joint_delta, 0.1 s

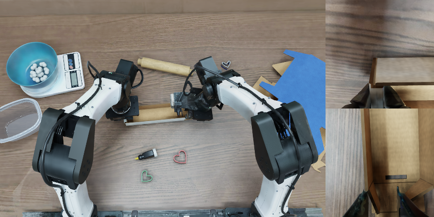R joints 21 114 72 -41 -23 -71, 336 -60 35, -4 40 -92, 100 5 -2, 26. L joints -16 114 73 -50 0 -21, 334 152 25, -1 2 -100, 8 -100 -2, 8. Camera 26 22 900, 36 0 -93, -2 -100 -1

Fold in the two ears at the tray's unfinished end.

R486480509465498482499 L501502504493508510492
